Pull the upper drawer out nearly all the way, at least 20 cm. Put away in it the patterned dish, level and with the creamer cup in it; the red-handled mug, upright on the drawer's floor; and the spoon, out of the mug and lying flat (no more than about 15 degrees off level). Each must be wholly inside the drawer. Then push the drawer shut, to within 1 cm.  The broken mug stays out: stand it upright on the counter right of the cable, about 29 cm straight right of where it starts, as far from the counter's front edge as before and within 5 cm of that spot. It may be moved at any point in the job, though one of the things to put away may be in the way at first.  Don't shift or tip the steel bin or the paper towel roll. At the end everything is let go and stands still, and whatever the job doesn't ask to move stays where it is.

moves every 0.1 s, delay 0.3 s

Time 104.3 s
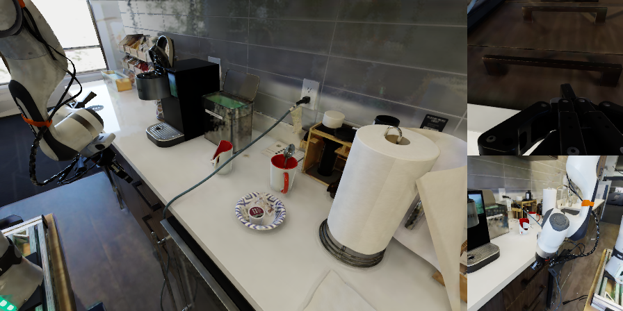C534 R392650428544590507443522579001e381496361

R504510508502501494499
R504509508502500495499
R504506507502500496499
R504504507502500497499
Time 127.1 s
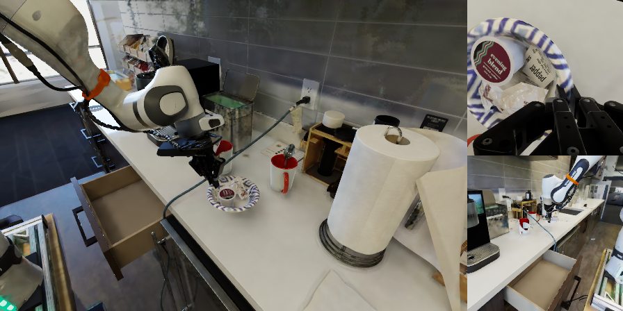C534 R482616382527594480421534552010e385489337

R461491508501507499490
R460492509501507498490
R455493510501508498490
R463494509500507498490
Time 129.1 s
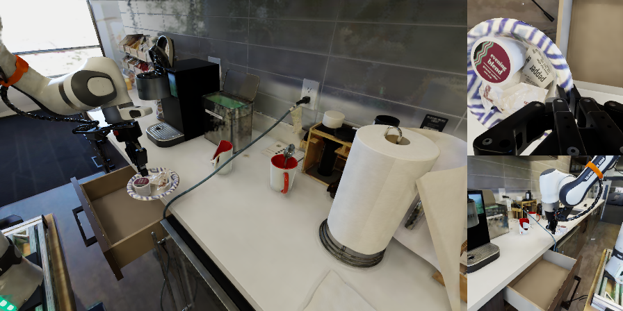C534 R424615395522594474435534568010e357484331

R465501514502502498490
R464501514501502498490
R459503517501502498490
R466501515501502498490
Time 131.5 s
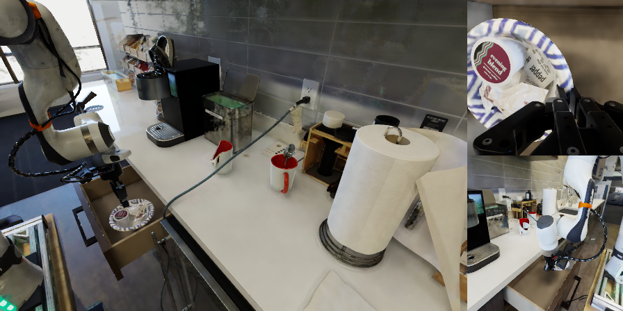C534 R394661404523593472437536569010e387499362

R502526510503501499490
R501522511503501499490
R500519511503500499490
R500519510
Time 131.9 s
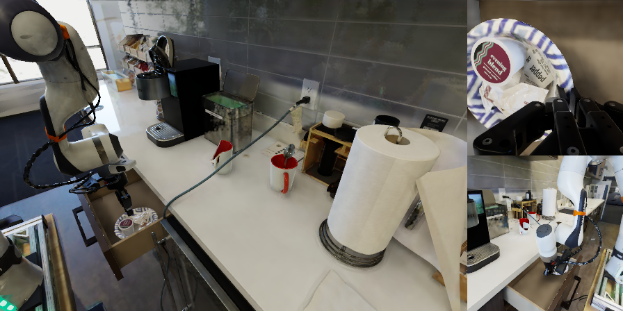C534 R396671402522593472438536569010e392506369

R501516509
R501514509
R501512508
R501511509
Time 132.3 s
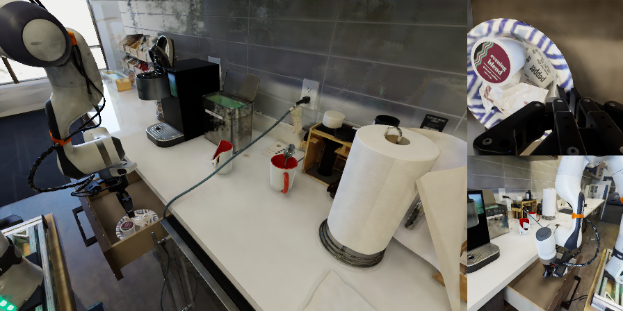C534 R396674403523593472438536570010e394509371

R501510508
R500510508
R500509506502501500530
R499507504501501500530
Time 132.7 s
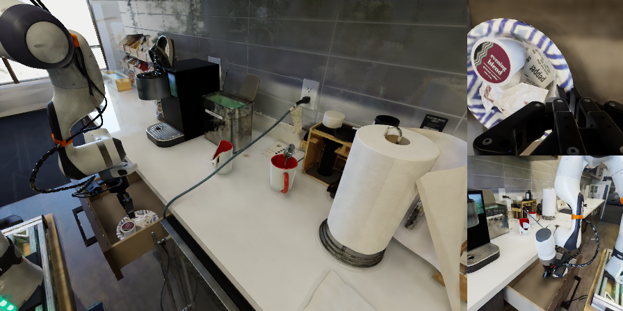C534 R396675403523593472438536570010e394510372

R500504503501500500529
R500501501500500500520
R500499500500500500512
R500498499
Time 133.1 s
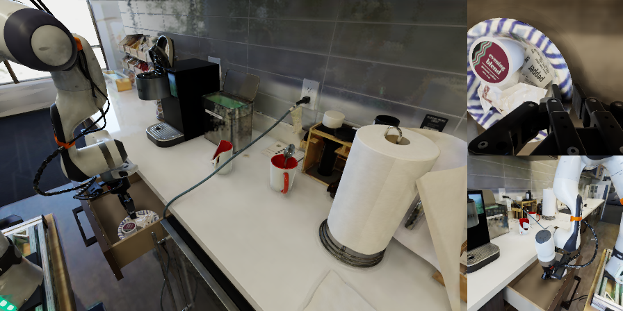C534 R396677405523594474438535571024e394511374

R500498499
R500498499
R500498499
R500498499
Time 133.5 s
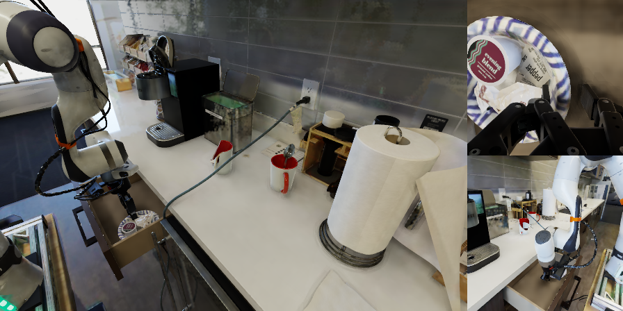C534 R396677405523594474438534571040e394512374

R500498499
R500498499
R500498499
R500498499
R500498499
R499491501
R497485503
R494468505
R492453505
R495436501
R500423495
R504420490499498498500
R506421486498498498500
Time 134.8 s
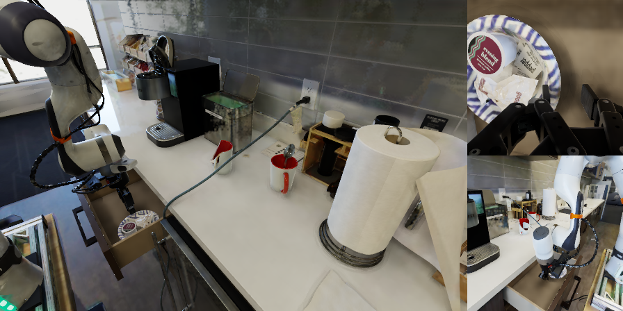C534 R394671409521594475439533572040e391507370

R506444484498498498500
R504466484498498498500
R502485486498498499500
R500496488
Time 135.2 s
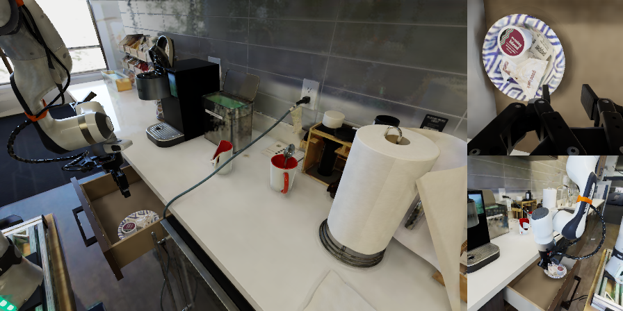C534 R394650411521595475439532573040e381495358

R499499492
R500499495
R500498497
R500498498
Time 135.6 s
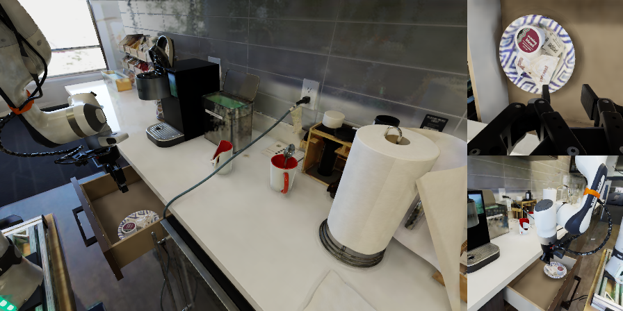C534 R395645408523594476439534572040e375490352

R500498499
hold
hold
hold
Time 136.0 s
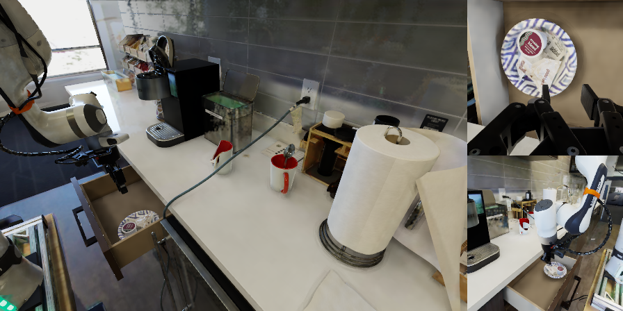C534 R395645407522594474438534571040e375490351

hold
hold
hold
hold
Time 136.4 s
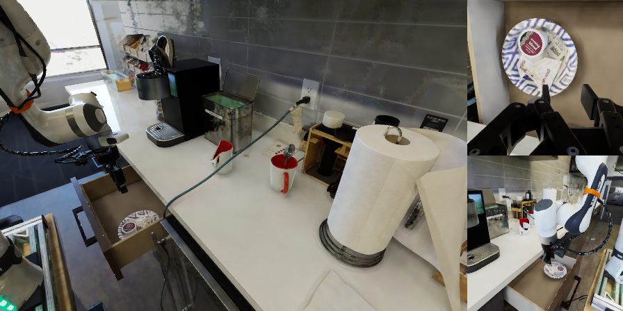C534 R395644407523594474438534571040e375490351

R506486499501498500500
R512471497503497500500
R529456497505494500500
R543447496507492499500
R550454497507492498500
R552464497507493498500
R549475499507494500500
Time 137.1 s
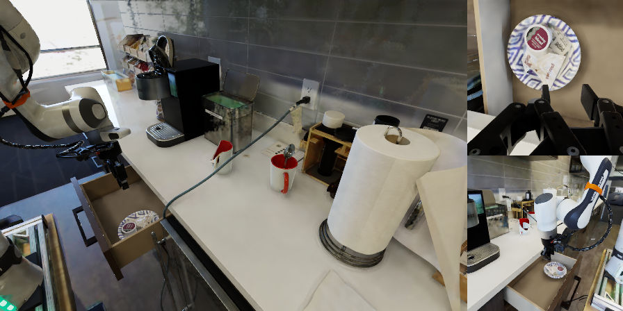C534 R399637407521595476435532569040e370487346

R533488501506496501500
R533491503506496501500
R535491504506495501500
R542488505506495501500
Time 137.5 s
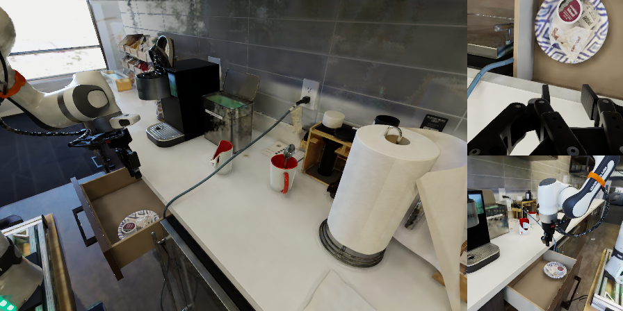C534 R413625406524595482432530567040e362484337

R534490505505496501500
R538490507505496501500
R540489509505496501500
R547488509506495501500
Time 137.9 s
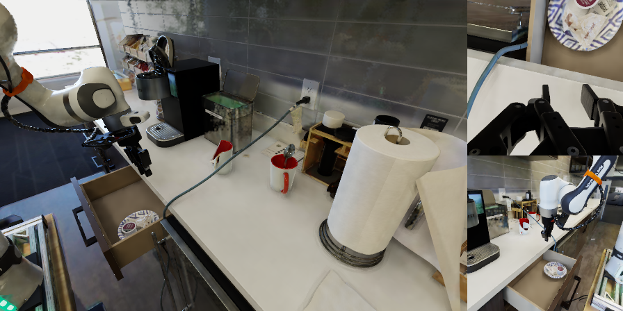C534 R423622405524596487429527565040e362484335

R538492509505496501500
R540494508505496501500
R542495509505496501500
R549495510505495501500
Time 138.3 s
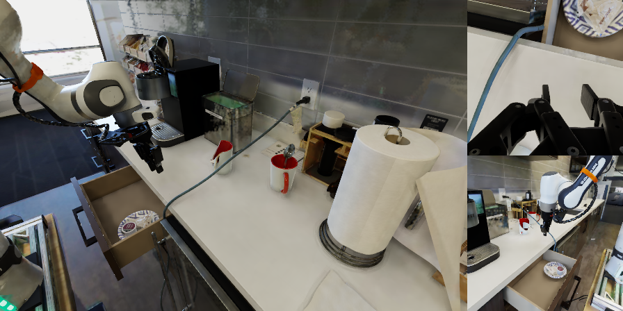C534 R434618404524597491426524563040e364484334

R540499509504496501500
R543500509505496501500
R545501510505496502500
R552499510505495502500
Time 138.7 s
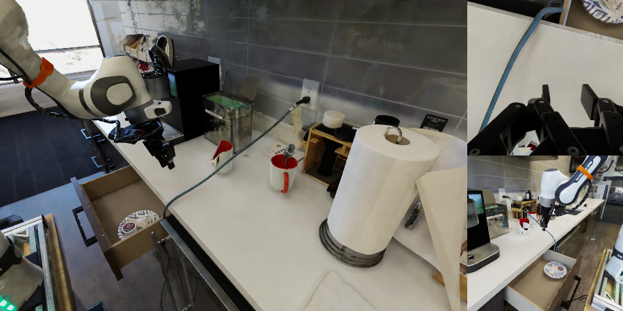C534 R444614404524597495423522560040e366484334

R544501509504497501500
R546502509504496501500
R548502509504496501500
R554501508505495501500
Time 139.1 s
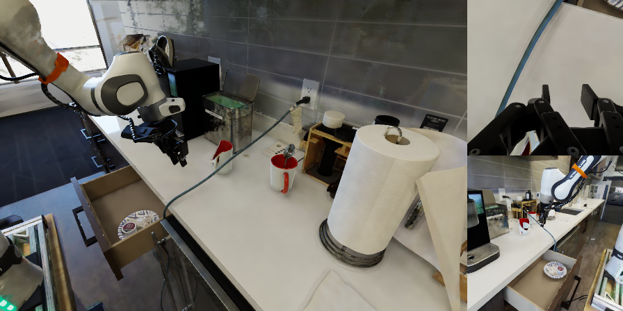C534 R454611404523597500421519558040e369485334

R546502507504497500500
R548503507504497500500
R550503507504496500500
R556501507505495500500
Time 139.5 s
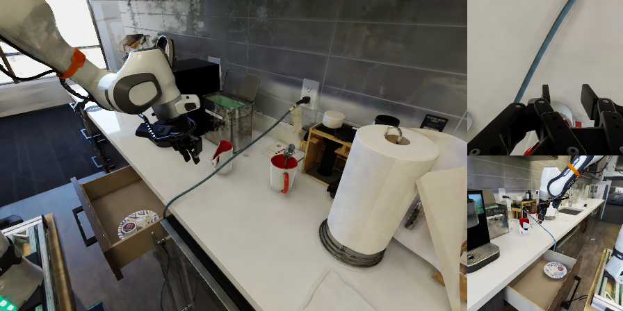C534 R465609404522597504418516556040e374486336

R547503506503496500500
R549504505503497500500
R551504505503496500500
R556502505504496501500
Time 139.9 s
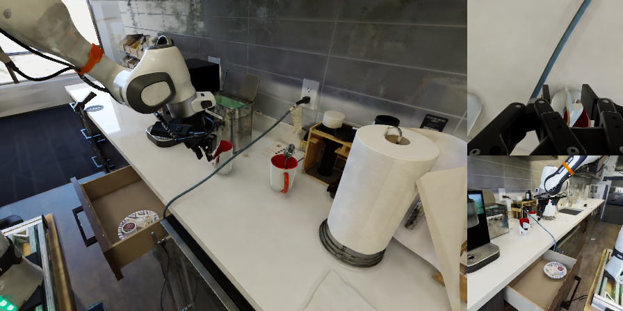C534 R476607405522597509416514553040e379487337

R547504504502497501500
R548505502502497501500
R550505503502496502500
R555503503503495502500
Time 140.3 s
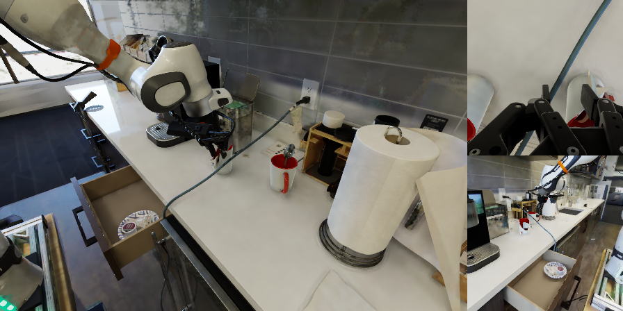C534 R487604405522597514414512550040e385489339

R546505502502497502500
R548505503502497502500
R549506504502496502500
R553504505503496502500
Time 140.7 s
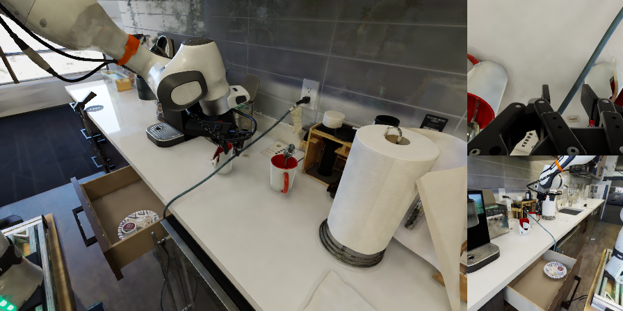C534 R499602405521596518412510547040e391492340

R545506504502497502500
R544508503502497502500
R540509504502497502500
R538509504502497501500
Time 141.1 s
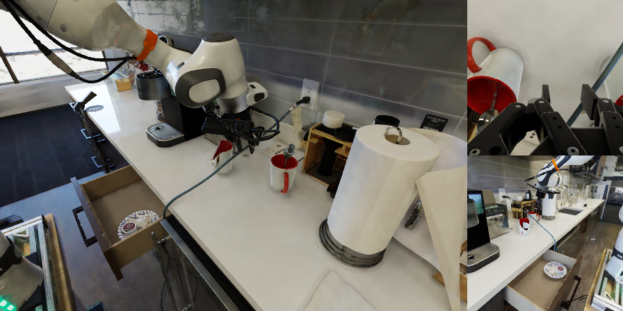C534 R509599405520596521410509544040e398495340

R535509503502498501500
R531510502
R525511502
R522512502501499502500
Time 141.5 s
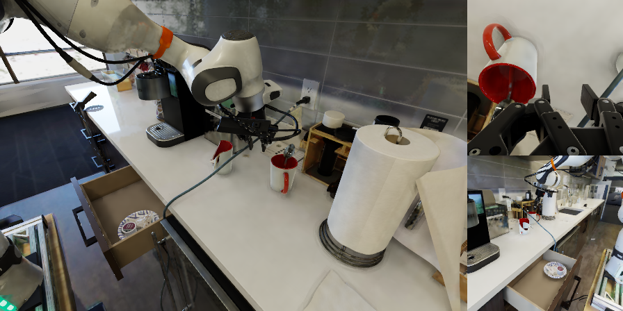C534 R518598405519595524409508541040e403499341

R520512502
R520512501
R521512500
R521512500501499501500
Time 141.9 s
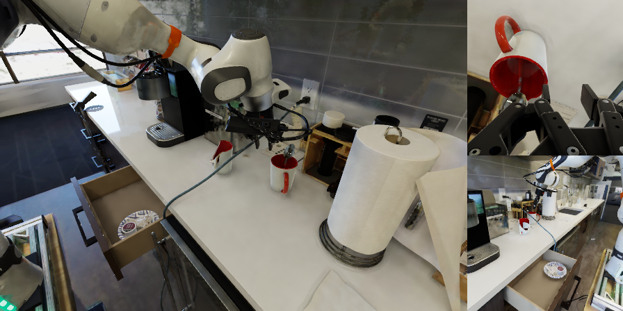C534 R523597405518595526409507540040e407501341

R519512500
R516513500
R513514500
R511514500
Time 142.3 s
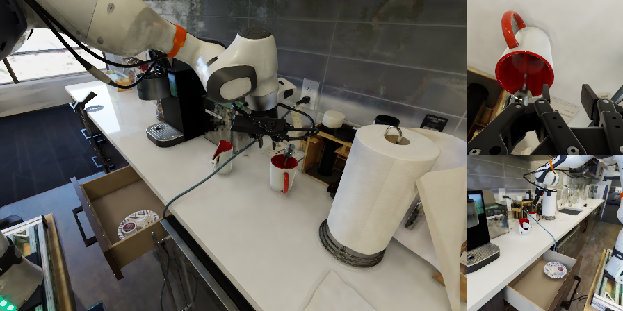C534 R526596405518595527408507539040e409503341

R510514500
R509512500
R507509499
R504504500
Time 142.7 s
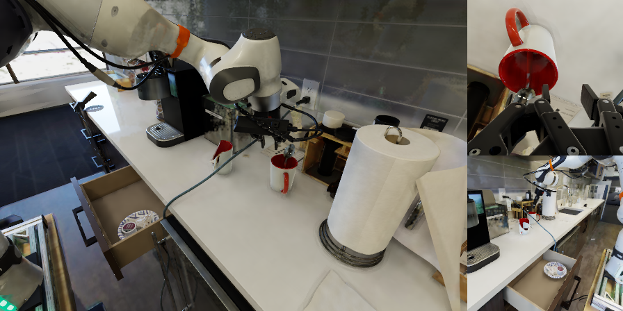C534 R527597406518595527408506538040e410504341

hold
R499498500
R498497499
R498498498
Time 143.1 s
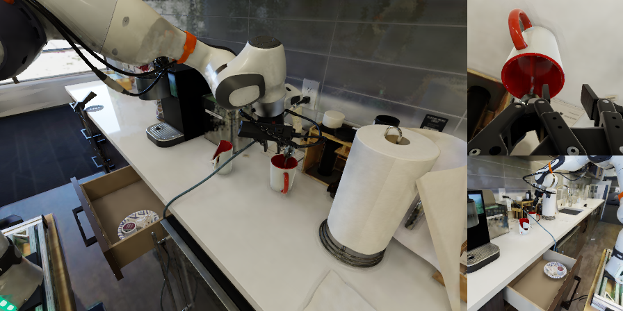C534 R529600406517595527408505539040e413507342

R498499497
R498499497
R498499497
R498499498
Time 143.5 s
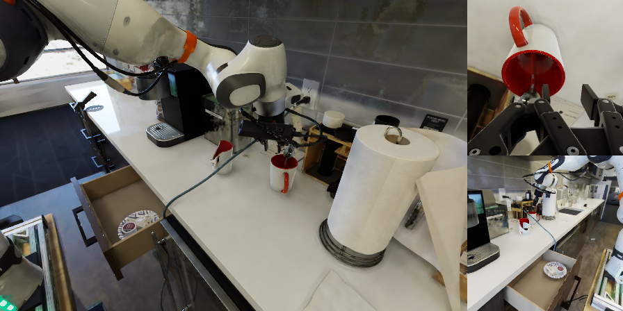C534 R530600406517595528408505539040e413507342

R498499498
R498499498
R497499498
R498500498
R497500499
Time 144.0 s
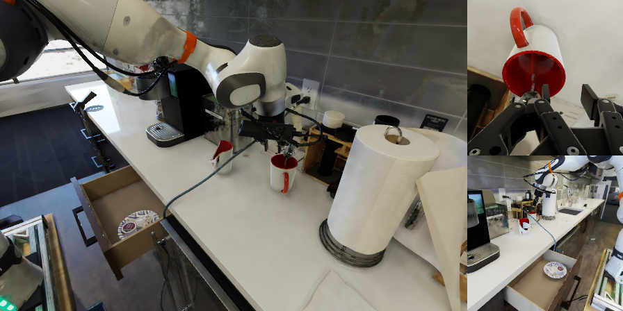C534 R530600406517595527408506538040e413507342

R497501499
R498501499
R498501499
hold
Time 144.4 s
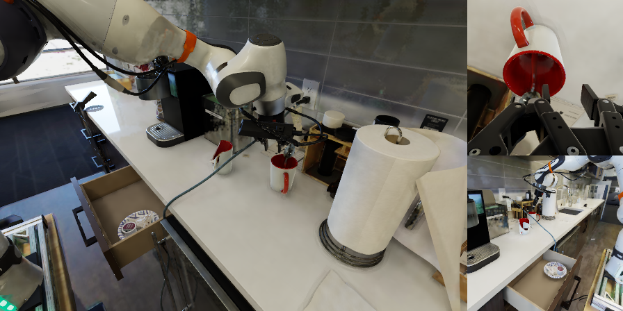C534 R530599406517595527408506538040e413507342

hold
hold
hold
hold
